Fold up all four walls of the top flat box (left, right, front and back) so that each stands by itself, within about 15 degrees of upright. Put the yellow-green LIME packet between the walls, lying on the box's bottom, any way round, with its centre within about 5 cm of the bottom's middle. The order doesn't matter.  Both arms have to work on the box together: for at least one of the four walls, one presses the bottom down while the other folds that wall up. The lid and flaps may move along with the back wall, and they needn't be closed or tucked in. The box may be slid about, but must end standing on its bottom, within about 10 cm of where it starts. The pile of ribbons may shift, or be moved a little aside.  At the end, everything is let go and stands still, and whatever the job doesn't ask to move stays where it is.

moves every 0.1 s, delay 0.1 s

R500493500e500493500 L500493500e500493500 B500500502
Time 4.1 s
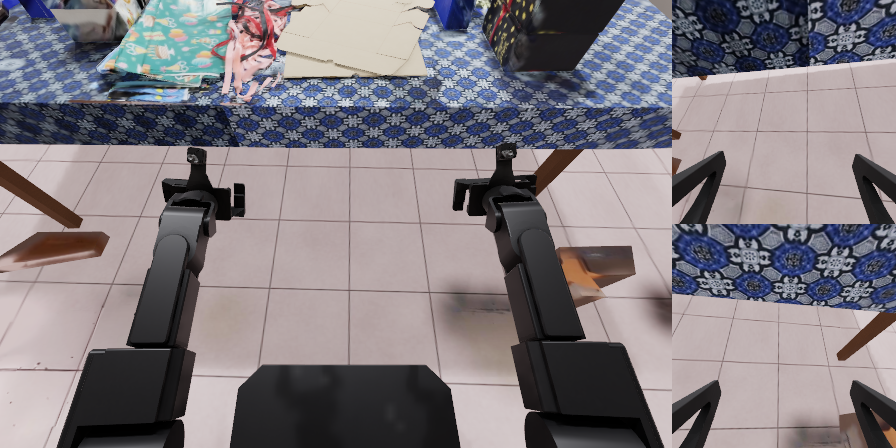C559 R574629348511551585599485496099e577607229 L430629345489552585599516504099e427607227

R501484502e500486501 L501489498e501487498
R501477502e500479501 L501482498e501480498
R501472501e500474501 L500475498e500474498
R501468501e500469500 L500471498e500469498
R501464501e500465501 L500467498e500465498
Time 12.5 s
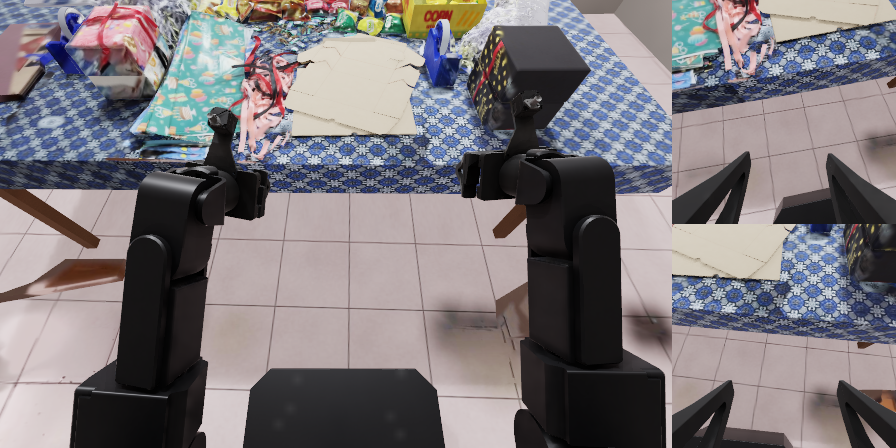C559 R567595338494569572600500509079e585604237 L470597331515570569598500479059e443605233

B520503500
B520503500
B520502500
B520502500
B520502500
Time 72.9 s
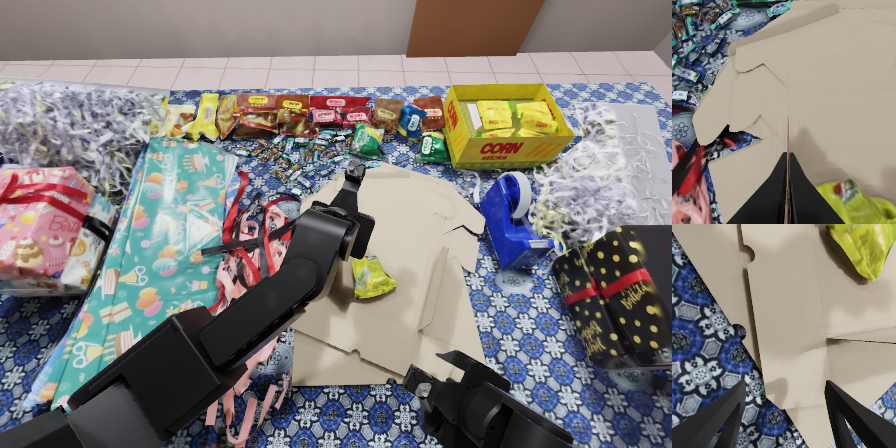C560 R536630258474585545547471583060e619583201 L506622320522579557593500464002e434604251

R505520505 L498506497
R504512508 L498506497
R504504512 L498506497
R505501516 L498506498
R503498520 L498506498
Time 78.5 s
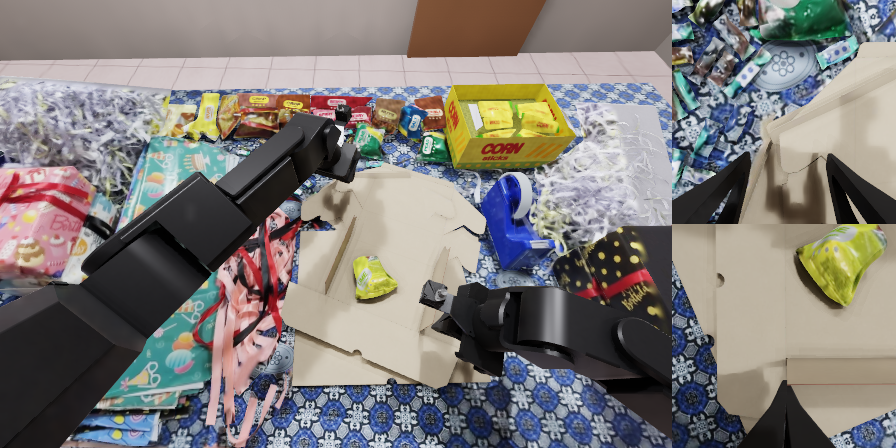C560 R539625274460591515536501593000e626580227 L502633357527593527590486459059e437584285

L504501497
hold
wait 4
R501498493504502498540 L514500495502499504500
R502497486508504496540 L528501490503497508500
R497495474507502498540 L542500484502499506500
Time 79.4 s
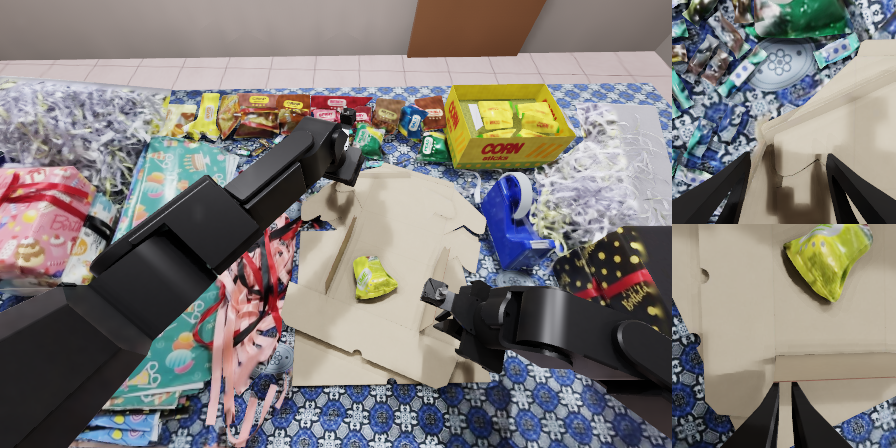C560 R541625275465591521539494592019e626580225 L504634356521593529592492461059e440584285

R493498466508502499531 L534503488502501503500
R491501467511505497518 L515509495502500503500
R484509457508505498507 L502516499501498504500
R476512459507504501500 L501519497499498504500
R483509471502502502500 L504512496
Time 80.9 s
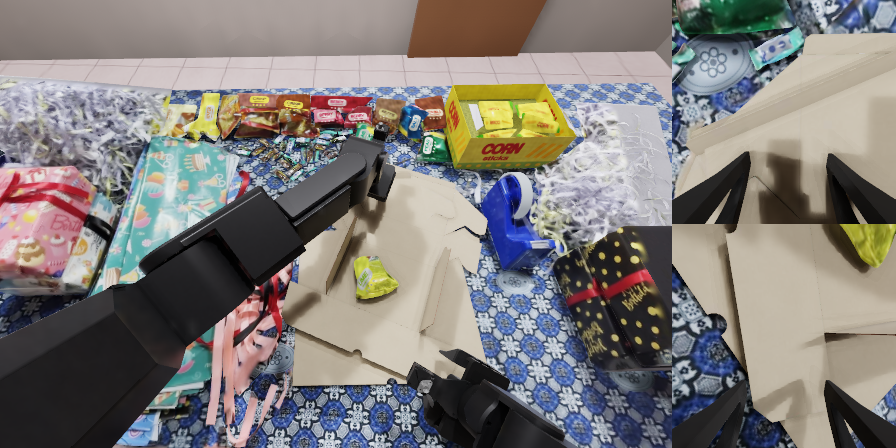C560 R540636260478585548547467582059e619583200 L517639352514593533593499463059e452586286

R500499507 L494504500
R500498507 L494504500
R500498506 L494503500
R500498505 L494504499
R500498505 L494504499
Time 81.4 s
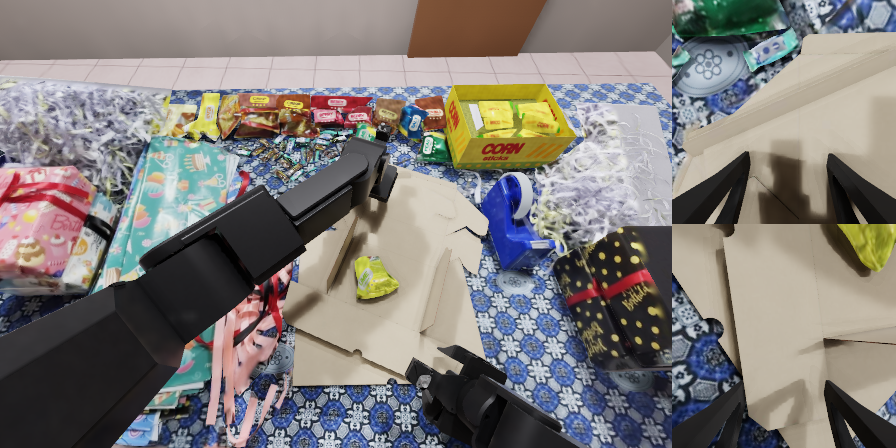C560 R539636261476585547547468582059e619584201 L518639352514593533592500462060e452585286

R500498505 L496503499
R500498505 L496503499
R500498505 L495503499
R501498504 L495503499
R500498504 L496503499
R499498502 L496503499
L496503499
L496503499
L496503499
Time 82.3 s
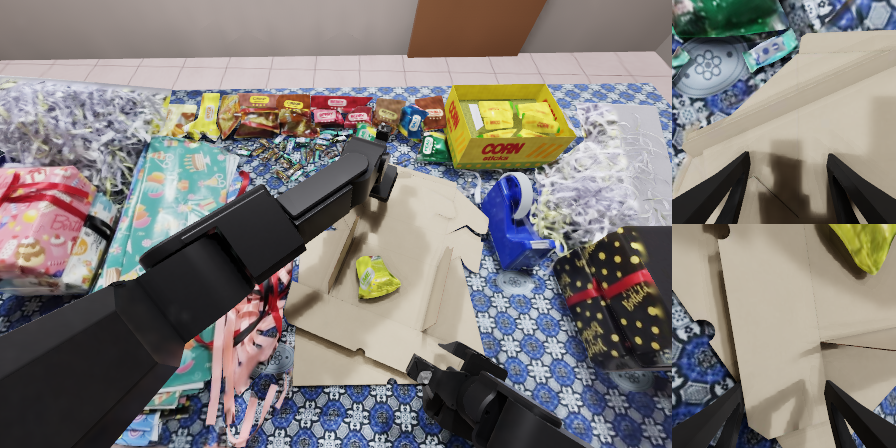C560 R540636262477585548547467582060e619584202 L518639352514593533592500461060e452585286

L496503499
L496503499
R502497501 L496503499
R505494503 L496503499
R506491505 L496503499
R505487507500499500500 L496503499
R506485509499499500496 L496503499
R506484509499498500500 L496503499
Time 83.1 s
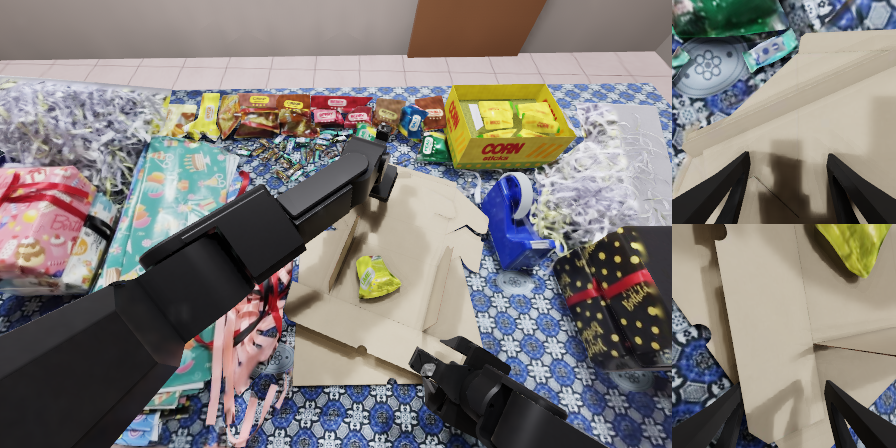C560 R540633264476585546549470582059e620583203 L518639352514593533592500461060e452585286

R502488506498497501478 L496503499
R500493504497497501480 L496503499
R498496501495496501491 L496503499
R497496500495496501500 L496503499
R499495503496496500500 L496503499
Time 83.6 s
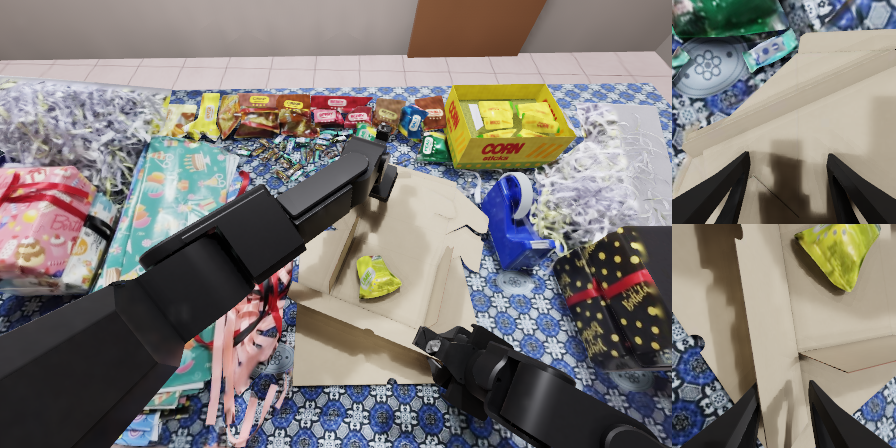C560 R539629268472587540548476585035e621583209 L518639352514593533592500461060e452585286

R499497499497497500500 L496503499
R502499498 L496503499
R502501493 L496503499
R502501492 L496503499
R502501492 L496503499
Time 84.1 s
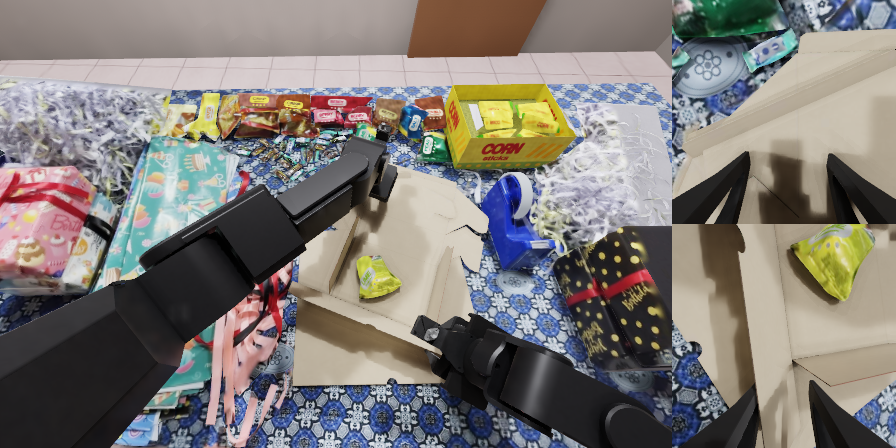C560 R538628270470588538546478586036e621584212 L518639352514593533592500461060e452585286

R502501493 L496503499
R501501494 L496502499
R500501495 L496503499
R499501496 L496503499
R500502496 L496502499
R499501496 L496503499
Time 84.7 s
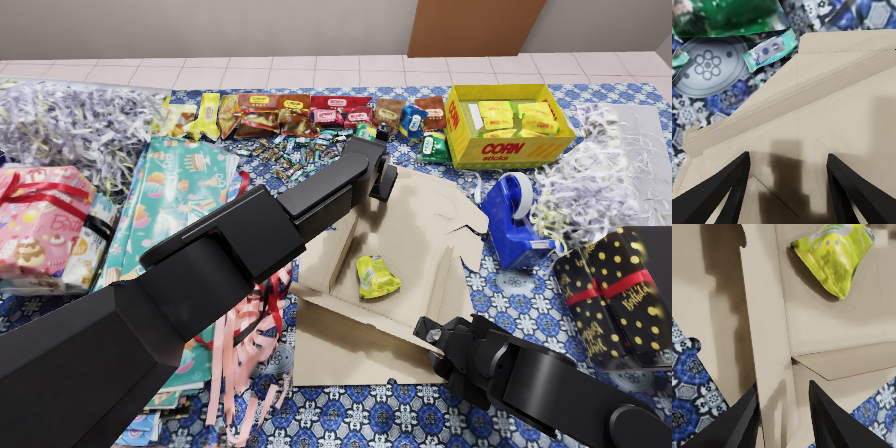C560 R539627269471588538546478586036e622583212 L518639352514593533592500461060e452585286

R500501497 L496503499
L496503499
L496503499
L496503499
R503495507494496502489 L496503499
R505490514488492505489 L496503499
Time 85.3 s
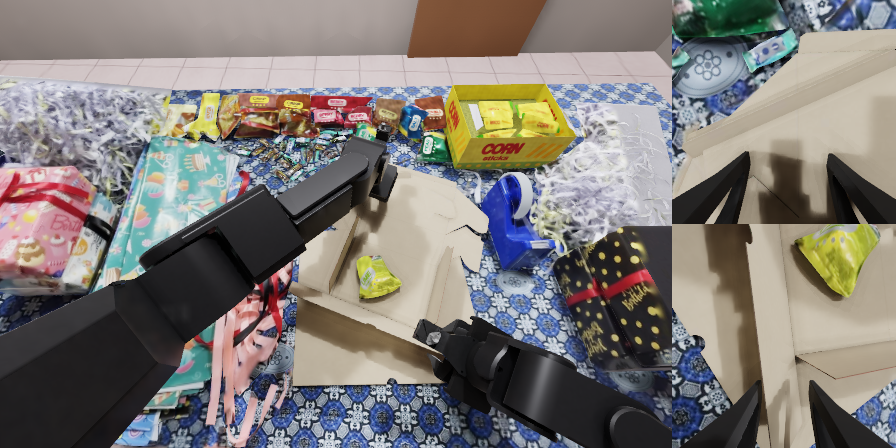C560 R538628266468589533544483588033e623583214 L518639352514593533592500461060e452585286

R513488533493494503482 L496502499
R515493534493496502488 L496503499
R509501518494499501482 L496503499
R508502514499501499489 L496503499
R503502506 L496503499
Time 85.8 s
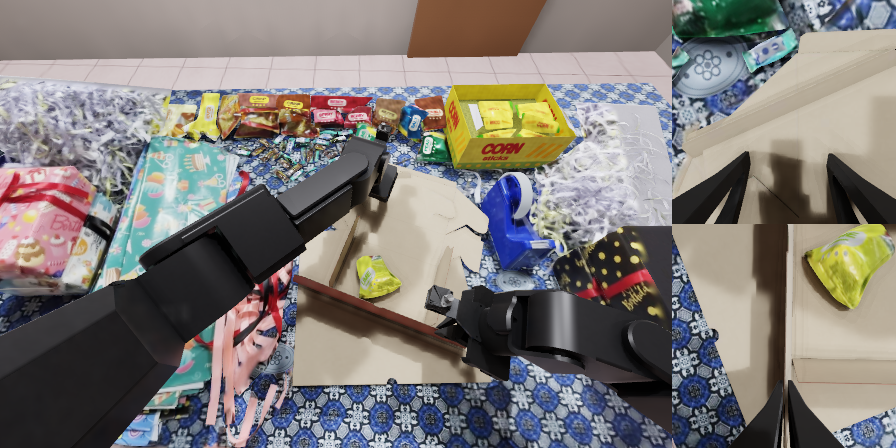C560 R540624273459590515534500594003e627578226 L518639352514593533592500461060e452585287

R502502503 L496503499
R502502502 L496491499
R502502502 L496479499
R502502503 L485474507501501496500
R502502502 L477471517502502491500
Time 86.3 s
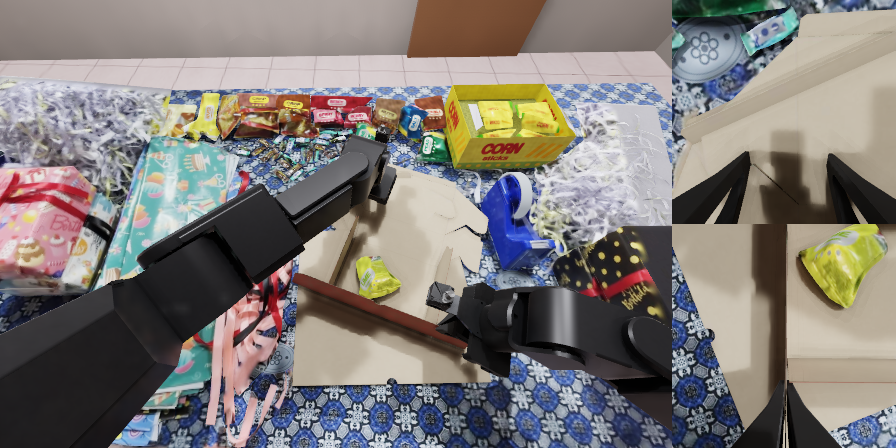C560 R540624273459590514534501594002e628578226 L516638349513595528592499461060e451585287

R502502502 L473472522503499492500
R502502502 L476475521503499493500
R502502501 L488474517503501492500
R502502501 L487473519504500494500
R502502501 L487474519504499494500
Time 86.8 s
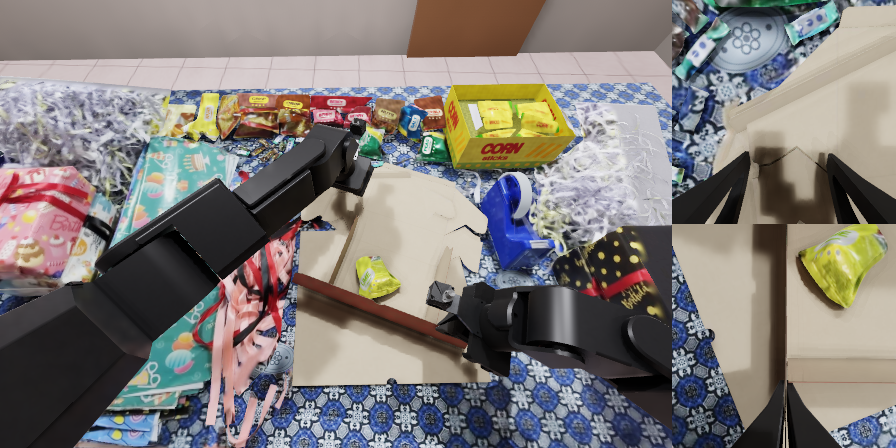C560 R540624273459590514534501594002e628578226 L507636351522595523590489459060e441584285

R502502502 L492475518505499496500
R502502502 L498479515505499497500e494491507
R502502501 L504483513505500497500e498492506
R502502501 L502486513506500499500
R502502501 L502490511505500499500
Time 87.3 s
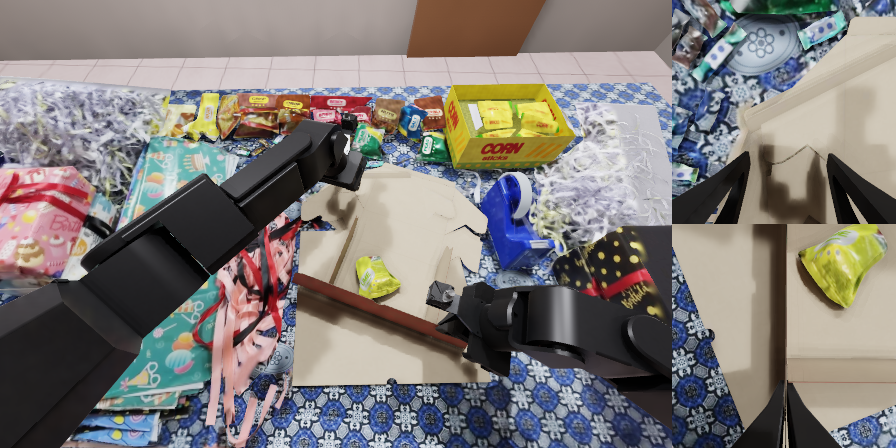C560 R540624273459590514534501594002e628578226 L504634352527594522590484459060e437583286

R502502502 L502493509504500500500
R502502502 L503493508503500500500
R502502501 L503491508503500499500
R502502501 L504489508504500499500
R502502501 L504488508504500499500
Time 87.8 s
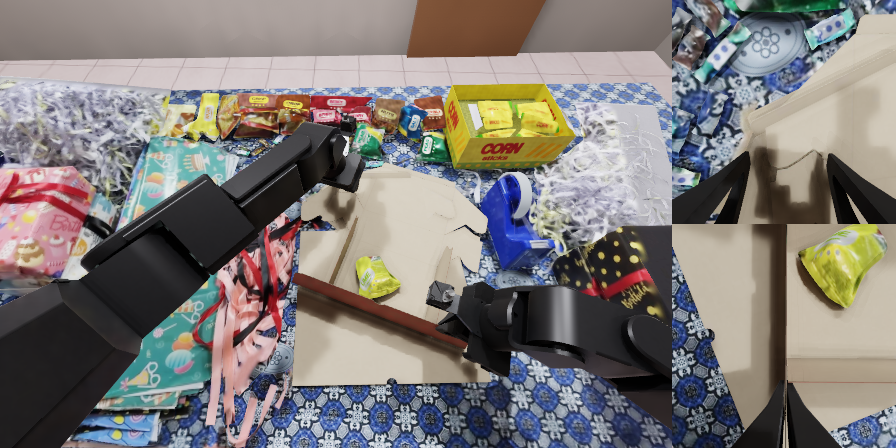C560 R540624274459590514534501594002e628578227 L503636353526594523590485459060e437583286

R502502501 L505487508504500499500
R502502501 L504486508504500498500
R502502502 L505486508504500498500
R502502502 L504488507
R502502501 L504489506
R502502501 L504490505
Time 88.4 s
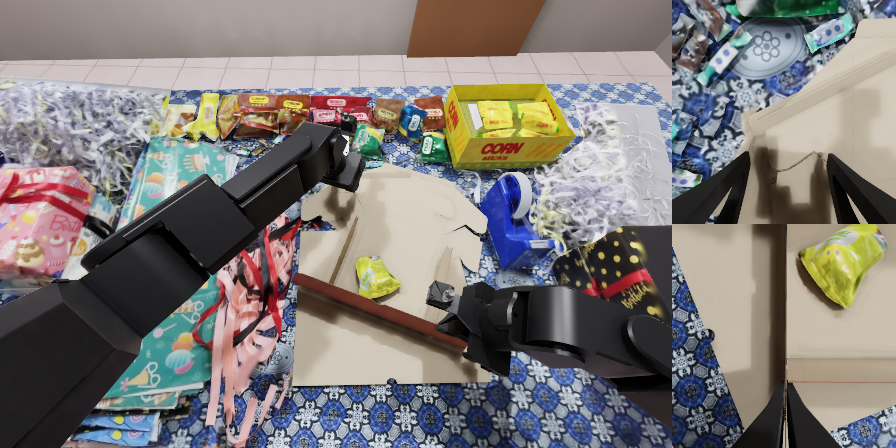C560 R540624274459590514534501594002e628578227 L504636353526594524590486459060e437583286

R502502501 L503492504
R502502501 L502495502
R502502501 L502498501
R502502501 L501499500
R502502502 L501499500
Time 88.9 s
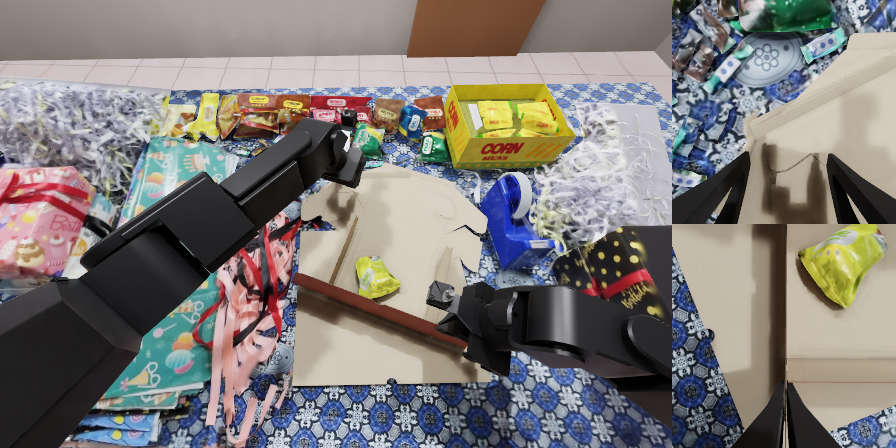C560 R540624274459590514534501594002e628578227 L504634355527593526590486459060e437583286

R502501502
R502502501
R502502501 L503503501
R502502501 L504506502
R502502501 L503509502
R502502501 L498513501
R502502501 L496514499498499502500
R502502501 L497514498
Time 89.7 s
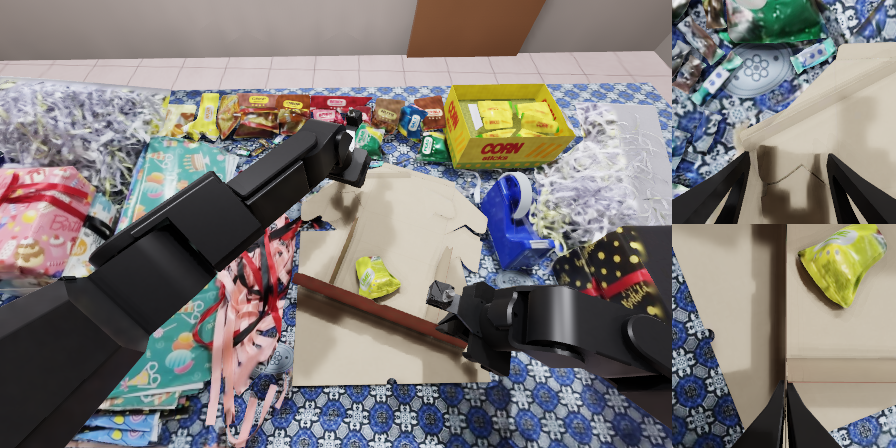C560 R540624274459590514534501594002e628578227 L507634356528592527589485458060e439583287

R502502501 L498515497
R502501502 L497513497
R502502502 L496511496
R502502501 L496509496
R502502501 L497509496
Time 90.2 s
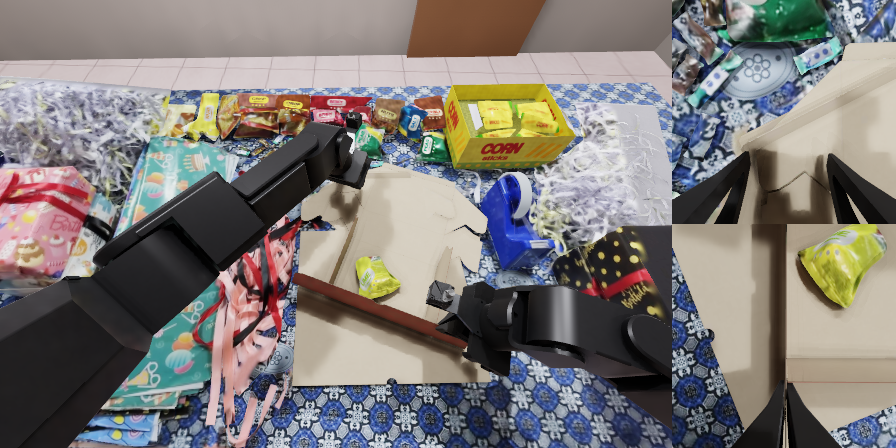C560 R540624274459590514534501594002e628578227 L507636356528592527590485459060e440583287

R502502501 L497509496
R502502501 L497509496
R502502501 L497507496
R501502501 L498505497
R502501502 L499503498
R501502501 L499502499
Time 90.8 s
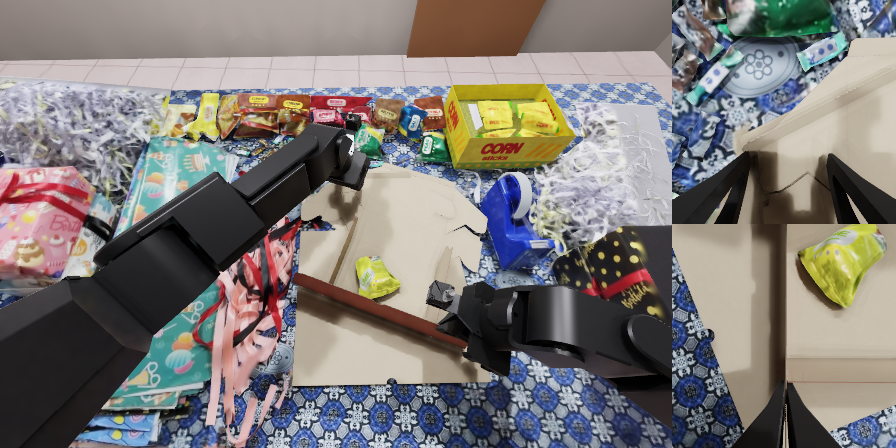C560 R540624274459590514534501594002e628578227 L506637356527592527590485459060e440583287

R501502501
R502502501
R501502501
R502502501
R502502501 L501499497
R502502501 L503499494
R502502501 L506499494
R502502501 L509498493
R501502501 L508497494
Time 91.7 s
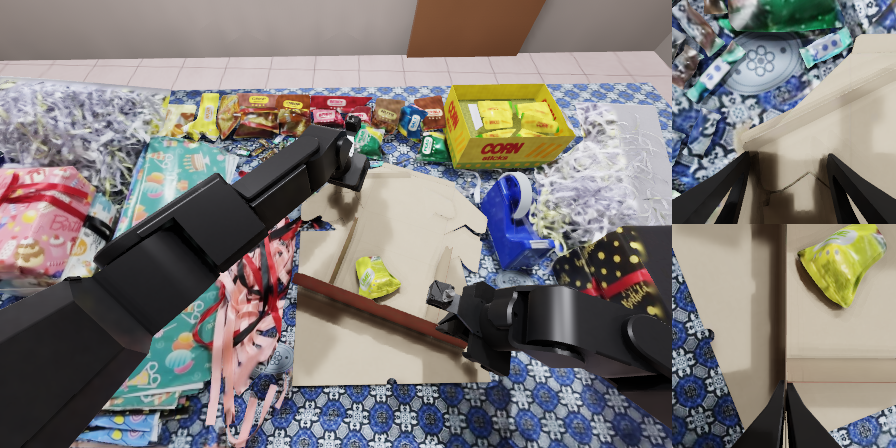C560 R540624274459590514534501594002e628578227 L506638356526593527590486460060e441583287

R502502501 L508496495
R502502501 L507495495
R502502501 L506495496
R502502501 L506494496
R502502501 L505493496500501498500
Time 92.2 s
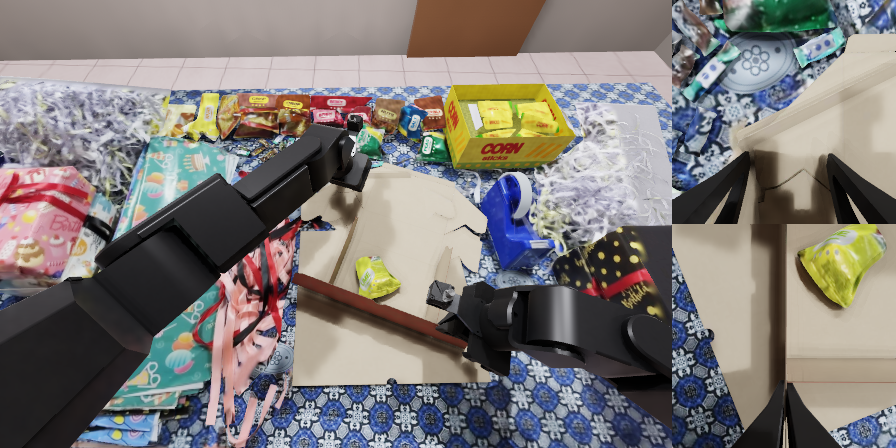C560 R540624274459590514534501594002e628578227 L507637355526593526590486460060e441583287

R501502501 L506490496500502497500
R502501502 L504488497499501496500
R501502501 L503485498499501496500
R501502501 L502481500500501496500
R502502501 L503478501500501495500
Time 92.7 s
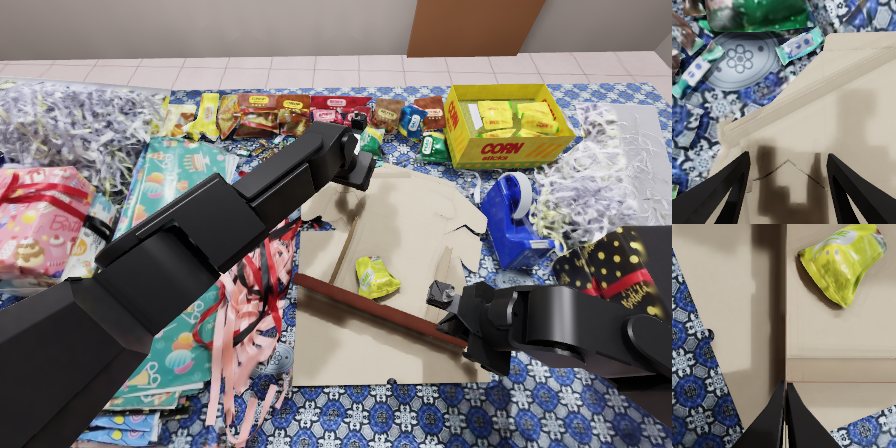C560 R540624274459590514534501594002e628578227 L510634353529593523589483458060e441583286

R501502501 L502478501500501495500
R501502501 L501479501500500496500
R501502501 L501478501500500496500
R501502501 L495482505501500496500
R502502501 L488486509502500496500
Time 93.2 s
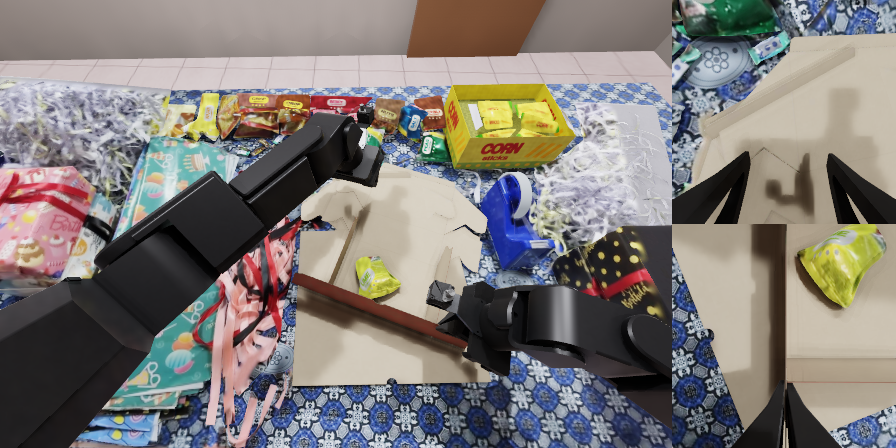C560 R540624274459590514534501594002e628578227 L513629350534592519587477456060e441583286

R501502501 L483490511
R502502501 L482490512
R501502501 L486489510501499498500
R501502501 L486490510
R501502501 L483491511
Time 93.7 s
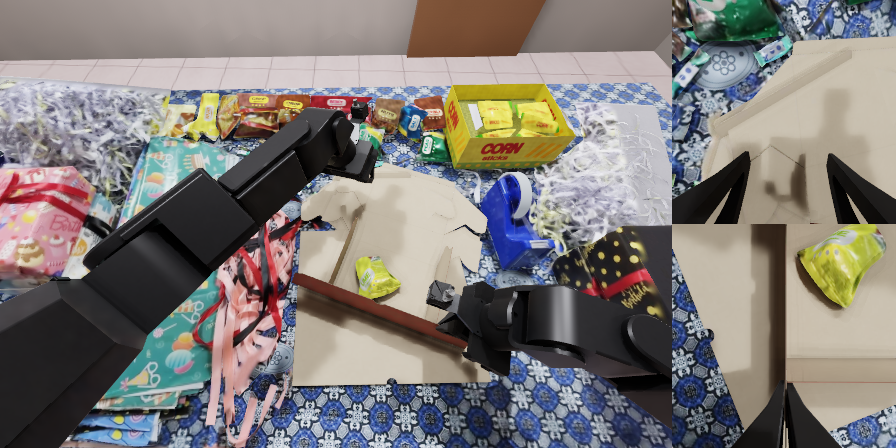C560 R540624274459590514534501594002e628578227 L511627351538590518585473455060e438583286

R501502501 L485492510
R501502501 L489492509
R502502501 L491493507
R501502501 L491493507
R501502501 L491493507
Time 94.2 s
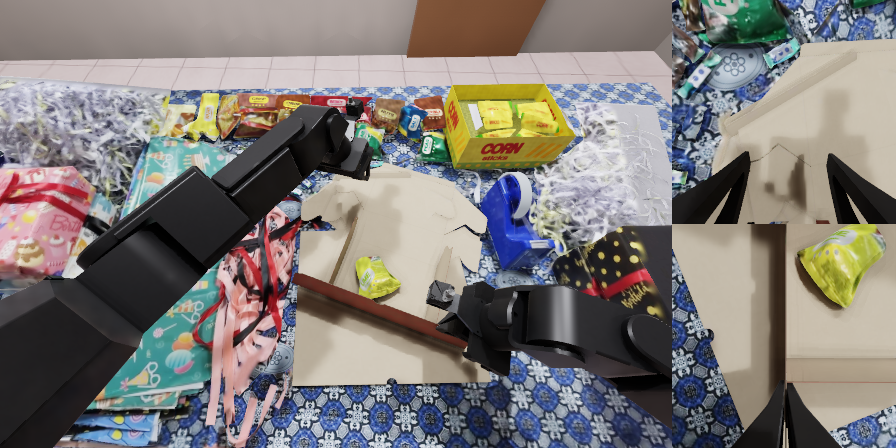C560 R540624274459590514534501594002e628578227 L509626352539590519585473455060e436582286

R501502501 L492494506
R501502501 L496496503
R501502501
R501502500
R501502501
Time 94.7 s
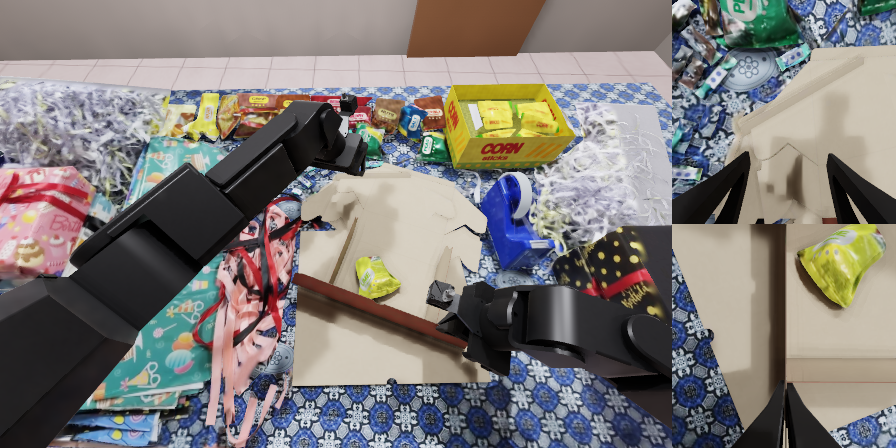C560 R540624274459590514534501594002e628578227 L506625354538590520586473456060e435581286

R501502501
R501502501
R501502501
R501502500
R501502500
R501502501 L496512502503497506500
R501501501 L491523505505495513500
R501501501 L497522498502498510500
R501502501 L504524494499500504500
R501502501 L508524495
R501502501 L509526492
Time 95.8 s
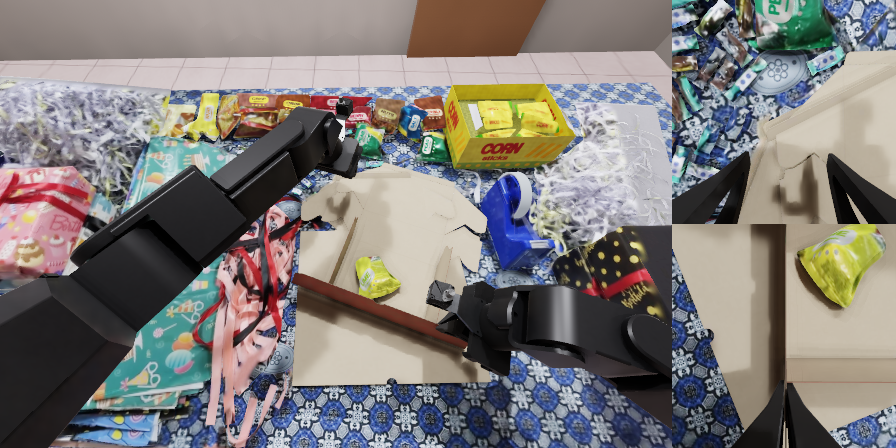C560 R540624274459590514534501594002e628578227 L502629357528592528590485459060e435581287

R501502501 L511524491497501501500
R501502500 L511524489497501501500
R501502500 L510523488497501501500
R501502501 L509521487497501501500
R501501501 L511518488497501501500
